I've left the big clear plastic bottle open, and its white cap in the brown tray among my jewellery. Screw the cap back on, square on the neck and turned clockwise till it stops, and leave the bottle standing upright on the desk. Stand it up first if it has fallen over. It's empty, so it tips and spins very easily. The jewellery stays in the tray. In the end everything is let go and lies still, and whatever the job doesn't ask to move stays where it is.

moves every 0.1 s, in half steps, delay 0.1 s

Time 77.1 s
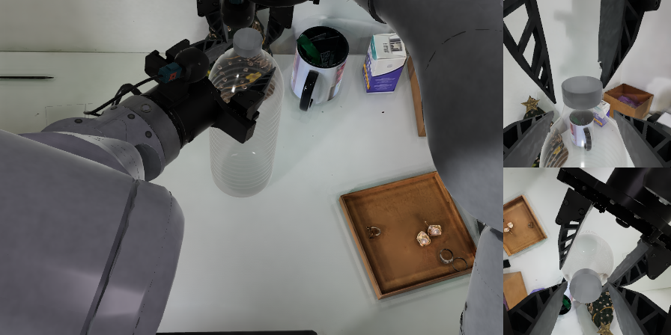C562 R505632358501600500401500515038e544565292 L508641361561524576578500437061e480560270

R500502500500520500492
R497502499499542503500
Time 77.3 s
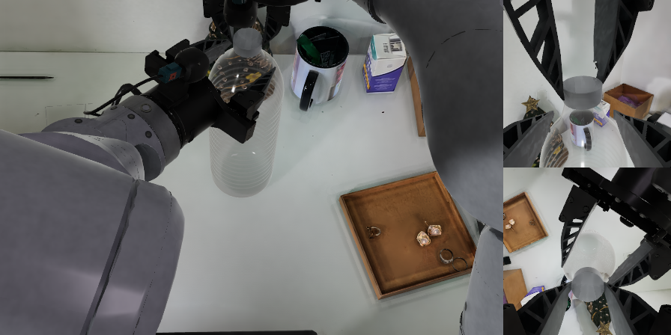C562 R505632359501600501401501516031e544565292 L507641361561524576578500437061e480560270

R497502499500568500500
R497502499500588500500
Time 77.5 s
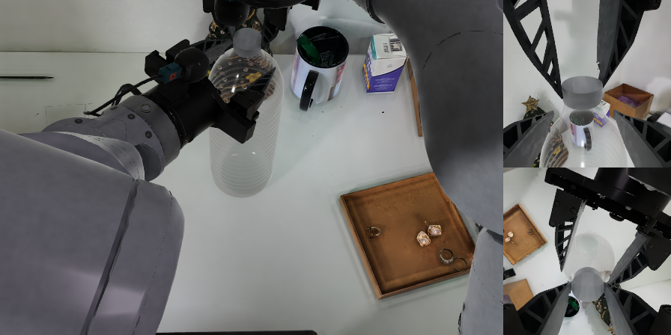C562 R505632359500600500407500536031e543565292 L507641361561524576578500437061e480560270

R497502499500594500507
R498502501500594500500
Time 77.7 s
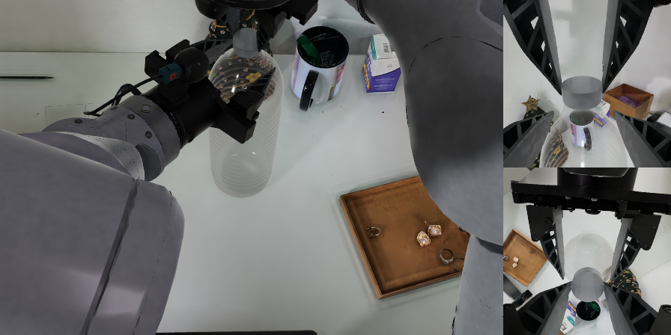C562 R505632358500600500424500565031e541564291 L507641361561524576578500437061e480560270

R498502501500592500500e465496483
R498502501502592499500e467496482
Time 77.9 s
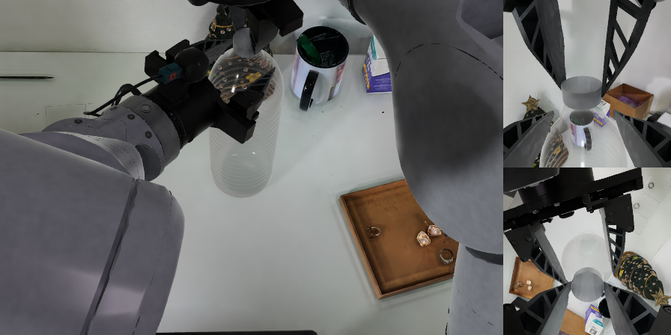C562 R505632358500600499451500587031e539564289 L507641361561524576578501437061e480560270

R498502501501594497500
R500500500502594499500
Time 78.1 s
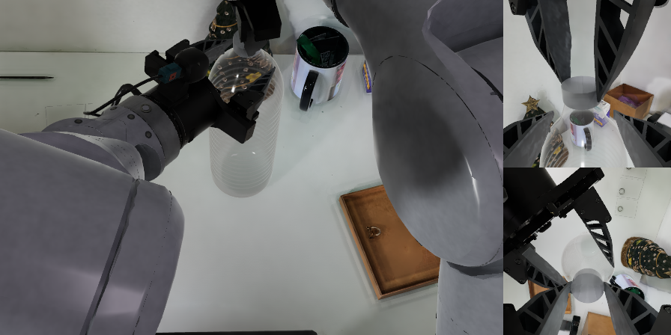C562 R505632358500600500484500599032e536564288 L507641361561524576578501437061e480560270

R503500501501574497500
R504500500501554497500
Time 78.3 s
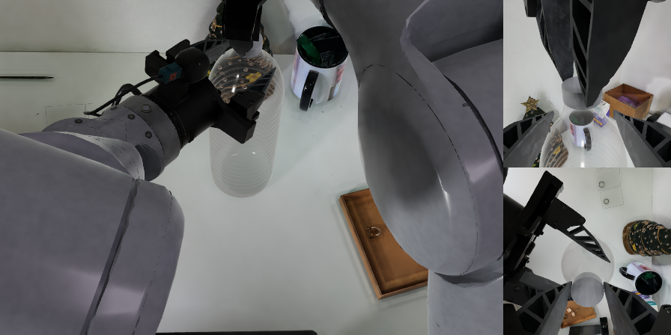C562 R504632358499600500516500599032e533563287 L508641360561524576578501437061e480560270

R504500500499528498500e505500502 L497502502
R504500500499508498500e512498505 L495502503
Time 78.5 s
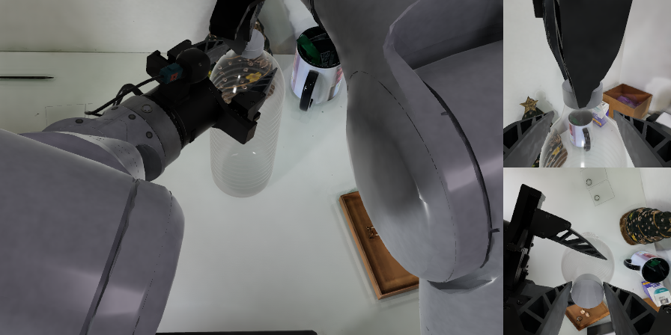C562 R504632358500600501531499595031e532563286 L508641360561523575577501437061e480560270

L493502504
L493504504
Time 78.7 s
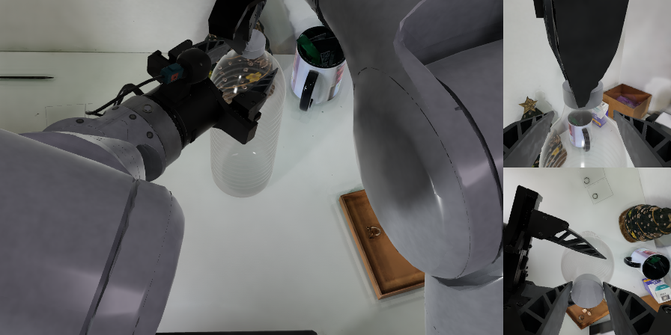C562 R505632358501600500533499594031e533563287 L508641360562523575577501437060e480560270

L495504503
L495504503
L493502504
L493502504
L492504502
L492504502
L493504504
L493504504
L493504504
R500502500500500500526 L492504502
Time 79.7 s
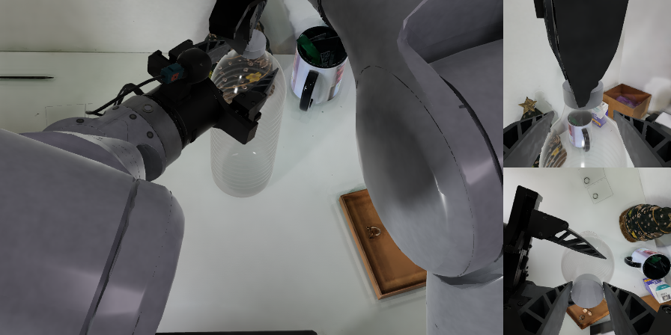C562 R505632358500600500533500594031e534563287 L508641360562523575577501436060e480560270

R500502500500500500526 L492504502
R500500500500500500516 L493502504
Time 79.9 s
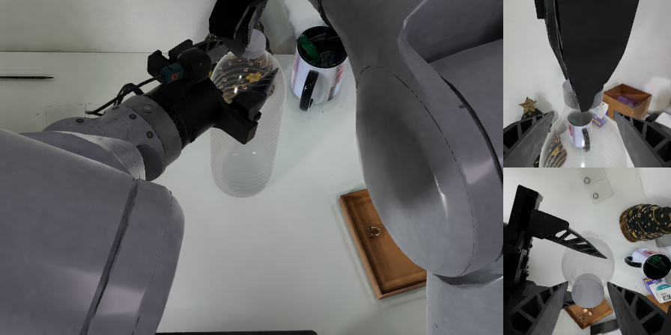C562 R505632358500600500533500594046e534563287 L508641360562523575577501436060e480560270

L493504504
L492504502
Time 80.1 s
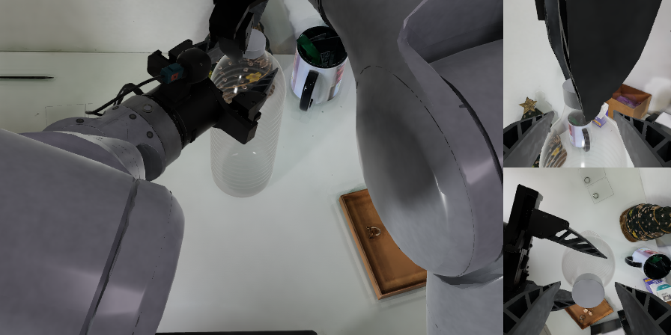C562 R505632358500600500533500594055e534563287 L508641360562523575577501436060e480560270

L492502502
L495502503
R500494500503492501500 L495502503500496500514
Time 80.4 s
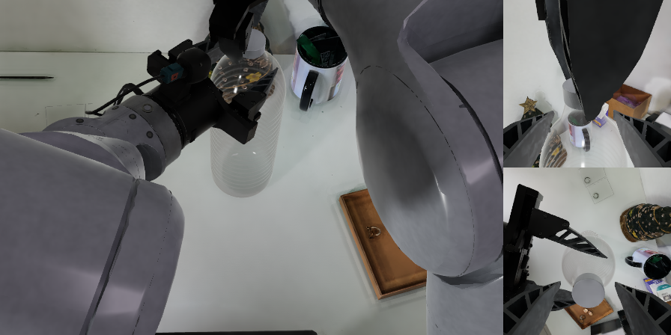C562 R505632358500600500533500594055e534563287 L508641360562523575577501437060e480560270

R500488500504486503500 L494502501500496500506
R510474497508470502512 L494502501498498501515
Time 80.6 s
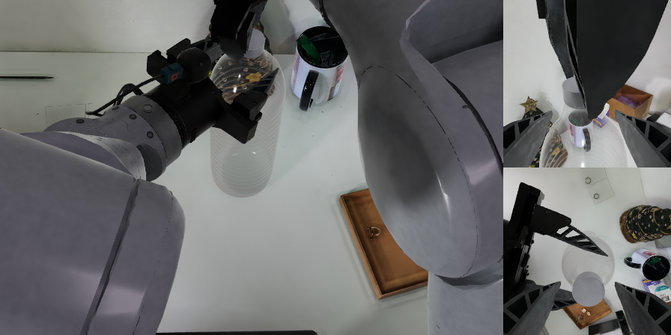C562 R505631358500600500530500595055e534563286 L508642360561524575578500437066e480560270

R521464493514456501512 L495492507502498499511
R562466472521452500513 L490482499502498499508
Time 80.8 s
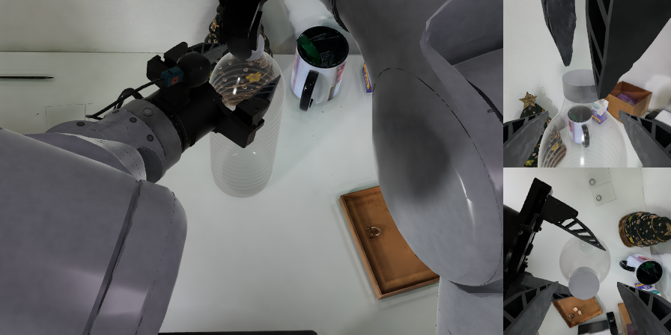C562 R506629358500600504517496598063e537561284 L508642360561525575578500437075e480560270

R600476453522454499507e599448403 L484476488
R605480446521460500509e604460400 L469458469497500504500
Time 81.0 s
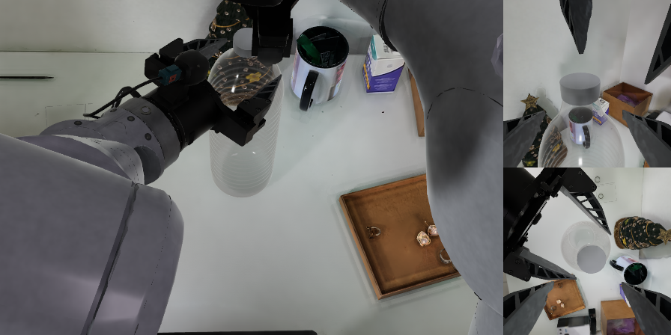C562 R514627356500599512499488599071e543557277 L507641359561525576578500437079e480560268

R592482448519464501506 L457442456496500505500
R566486463514476501505 L436432465497498504500
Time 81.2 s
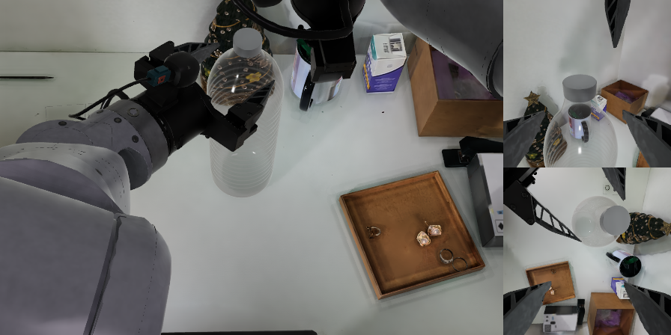C562 R524625351498598519485481597076e553553267 L504638355561528574577499437079e479558262

R542490476508486502500 L423442474496498505500
R517494490505492502500 L434458489497496504500e512502461
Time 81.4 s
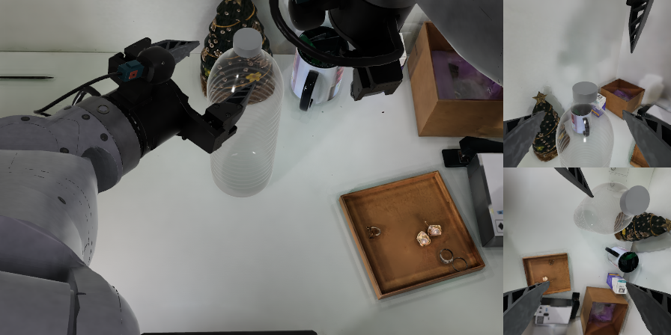C562 R530624347497597523477477595079e559552261 L498632351561531573577499436079e478556254

R505498497 L453470499499496503500e520506482
L476488502
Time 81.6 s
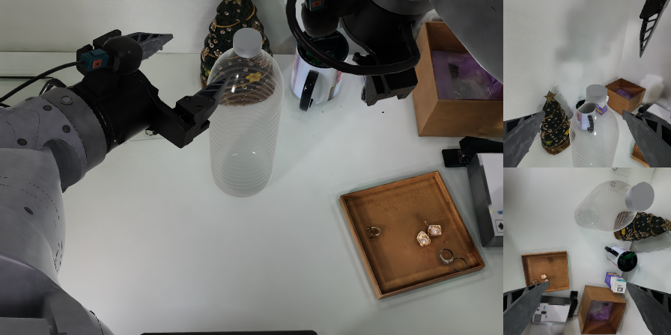C562 R532624347496597524476476594079e561552259 L492629350560532573578499437079e478556250

L490490503
L498496501
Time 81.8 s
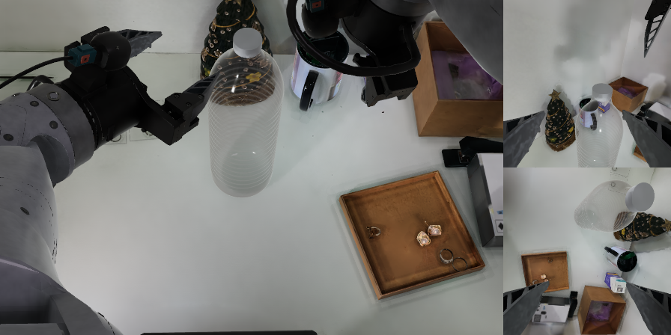C562 R532624346495597524476476594079e561552259 L490628350559533574578500438079e480556250

hold
hold
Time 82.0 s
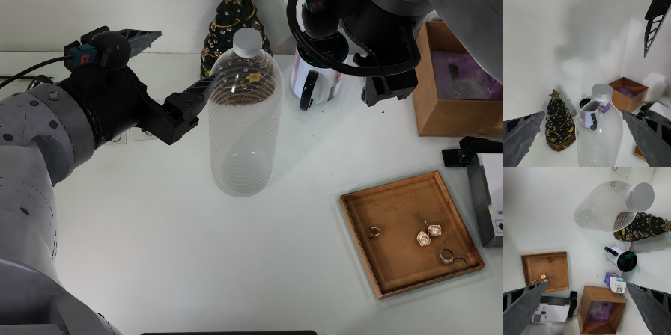C562 R532624347495597524475476594079e561552259 L490628350559533574578500438079e480556250

hold
hold
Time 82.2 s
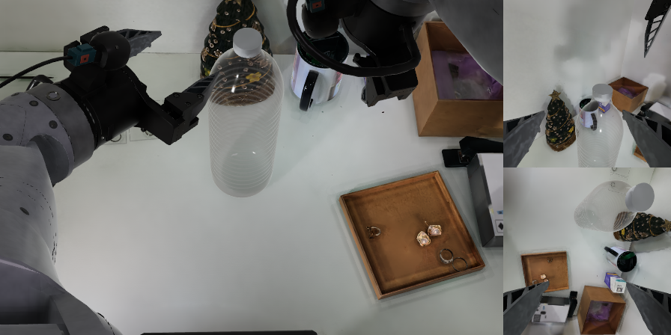C562 R532624347495597524475475594079e561552259 L490628350559533574578500438079e480556250

hold
hold
